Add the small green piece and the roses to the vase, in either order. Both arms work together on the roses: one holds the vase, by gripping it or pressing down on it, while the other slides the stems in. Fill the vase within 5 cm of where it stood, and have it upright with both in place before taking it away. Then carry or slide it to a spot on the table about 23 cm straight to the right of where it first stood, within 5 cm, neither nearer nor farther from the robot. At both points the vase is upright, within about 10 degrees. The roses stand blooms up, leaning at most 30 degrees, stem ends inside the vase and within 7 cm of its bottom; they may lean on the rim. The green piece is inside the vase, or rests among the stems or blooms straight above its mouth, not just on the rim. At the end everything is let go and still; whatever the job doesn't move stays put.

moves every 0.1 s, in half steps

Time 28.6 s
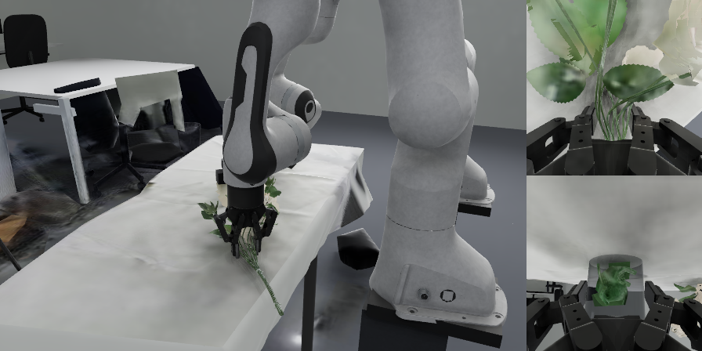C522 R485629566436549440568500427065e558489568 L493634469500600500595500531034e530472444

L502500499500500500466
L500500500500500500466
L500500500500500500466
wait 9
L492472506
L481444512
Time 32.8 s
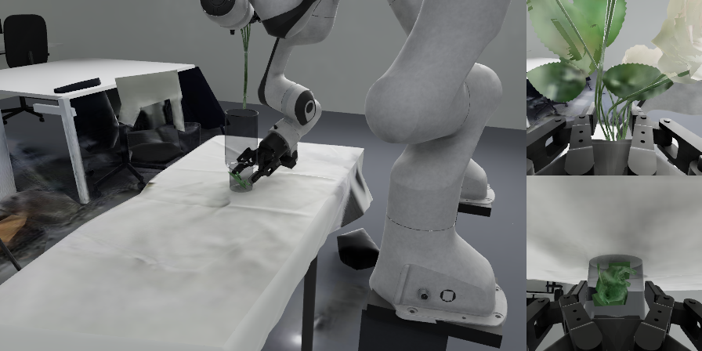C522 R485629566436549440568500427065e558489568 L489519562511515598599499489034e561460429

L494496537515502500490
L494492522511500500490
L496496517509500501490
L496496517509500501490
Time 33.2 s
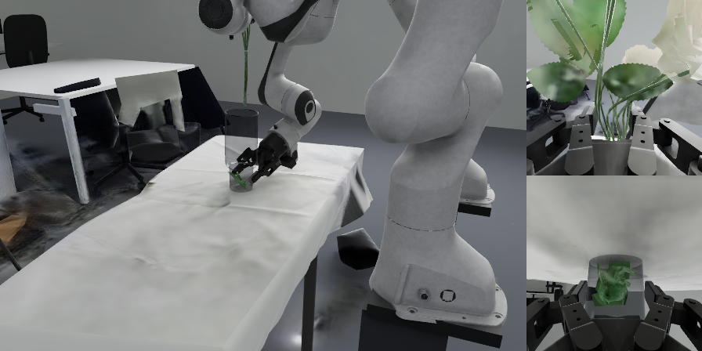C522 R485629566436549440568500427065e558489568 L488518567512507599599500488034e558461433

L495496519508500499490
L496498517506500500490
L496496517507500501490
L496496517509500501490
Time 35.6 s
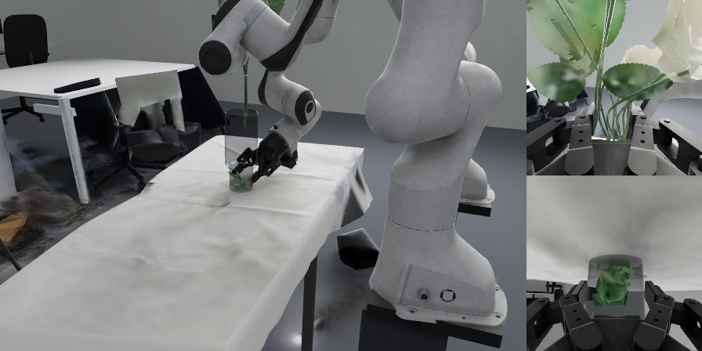C522 R485629566436549440568500427065e558489568 L487536571512501599599500488034e549465444

L496540502
L496550500
L496576500
L495576498504500500490
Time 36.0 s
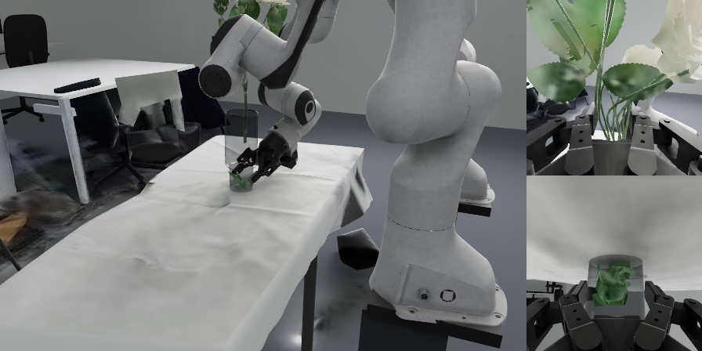C522 R485629566436549440568500427065e558489568 L487548571512501599599500488034e544468450

L493566494506500500490
L495548493
L495552489508500499490
L497550486511500500490
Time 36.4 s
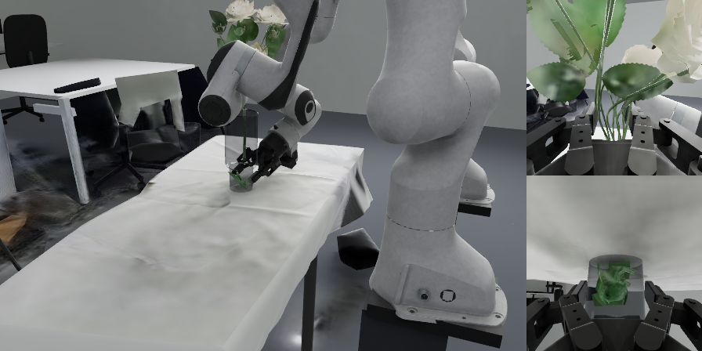C522 R485629566436549440568500427065e558489568 L486560570512496599599500488034e539472455

L497540488508500499490
L496534491506500500490
L497522493506500500490
L498534490508502499490
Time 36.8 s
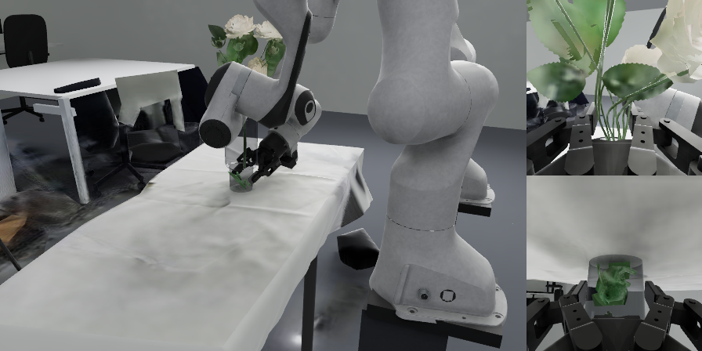C522 R485629566436549440568500427065e558489568 L486567567512492599599500488034e534476459

L496530491506502500490
L496518495
L499512498502500499490
L500516496
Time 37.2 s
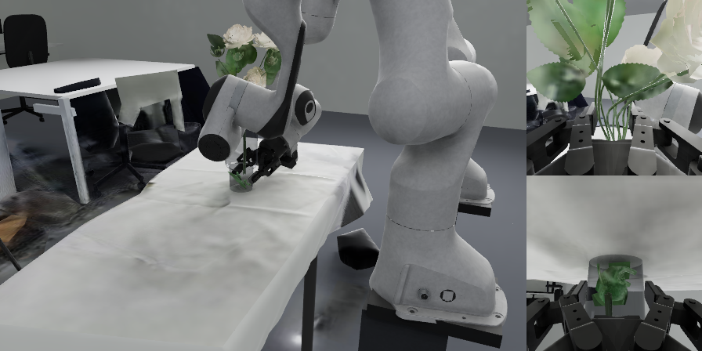C522 R485629566436549440568500427065e558489568 L486571566512489599599500488034e531479461

L498518494504500498490
L498514494
L497512497504500500490
L499514498
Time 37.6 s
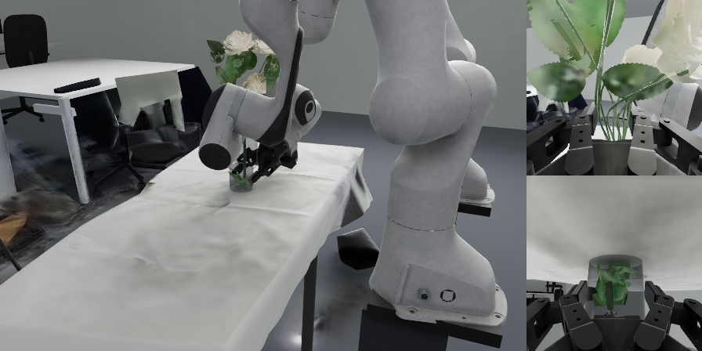C522 R485629566436549440568500427065e558489568 L486574565512487599599500488034e529481462

L497508499
hold
hold
hold
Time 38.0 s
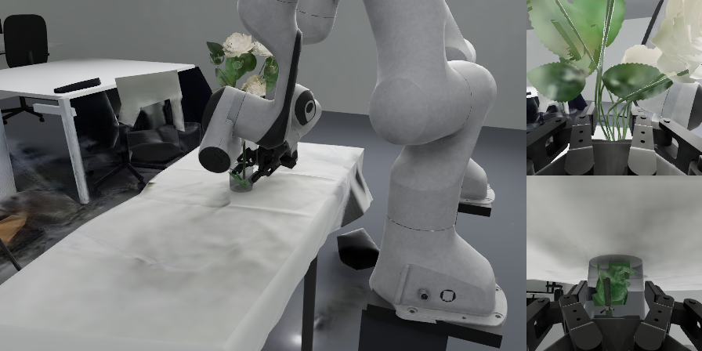C522 R485629566436549440568500427065e558489568 L485575565512487598599500488034e528481463

hold
hold
L500502500502502499538
L500502500502502499538
L500502500500500500538
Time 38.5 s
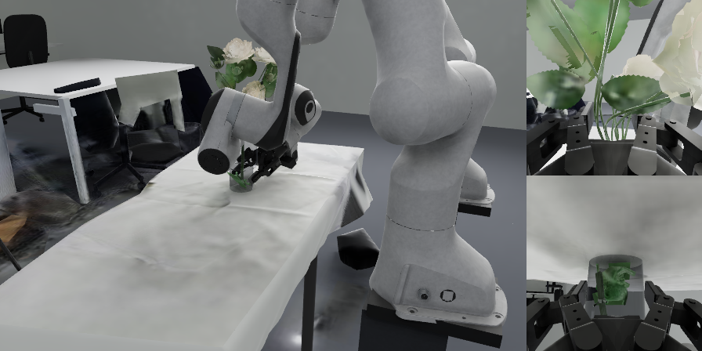C522 R485629566436549440568500427065e558489568 L485575565512486598599500488047e527482463

L500500500500500500529
L499500477498500501520
L495502452497500499511
L492502428496500500500
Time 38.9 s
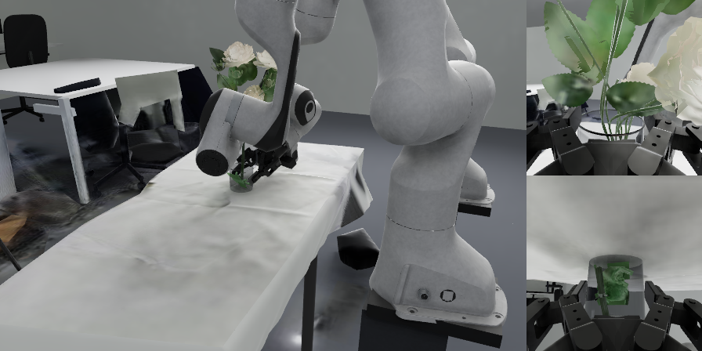C522 R485629566436549440568500427065e558489568 L485576559512488599599499488072e527481461

L493500425
L497500450496500502500
L498502458
L499502461496502502500
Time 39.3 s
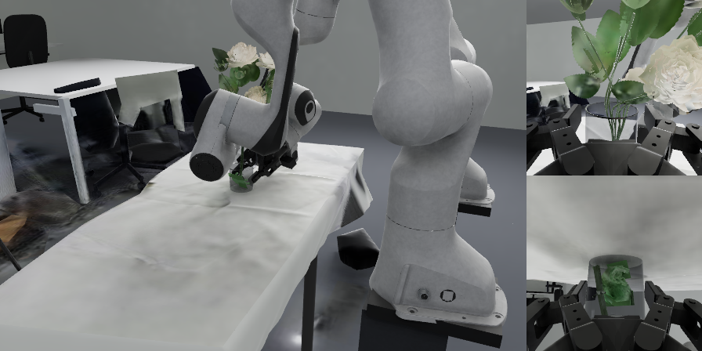C522 R486629566436549440568500427065e558489568 L483576548512491599599500488072e527478456

L497504456
L495500461
L499500481
L501500487498500501500
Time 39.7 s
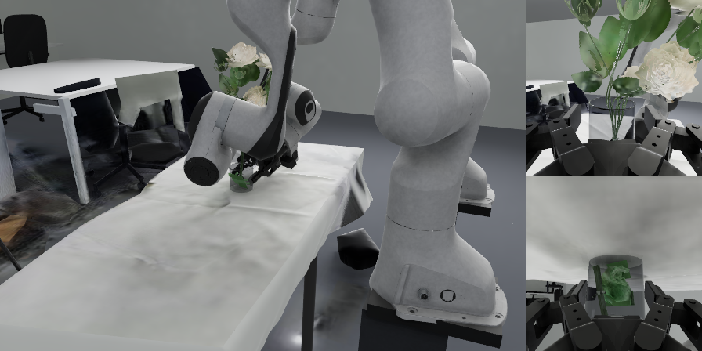C522 R486629566436549440568500427065e558489568 L482576542512491599599500488072e527477454

L500500485
L501500480
L499500481
L500502485498500501500
